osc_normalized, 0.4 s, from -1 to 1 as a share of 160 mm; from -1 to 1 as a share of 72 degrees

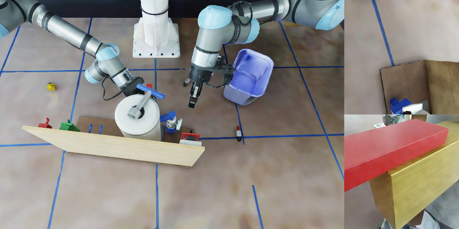R 478 -38 36, 59 52 -62, 66 -75 0, 68. L 526 136 201, 40 -14 -91, 85 -30 42, 0. Camera 849 21 817, -42 6 -91, 5 100 4

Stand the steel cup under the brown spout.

[0.000, 0.000, 0.000, 0.000, 0.000, 0.000, 0.37, 0.000, 0.000, 0.000, 0.000, 0.000, 0.000, 1.00]
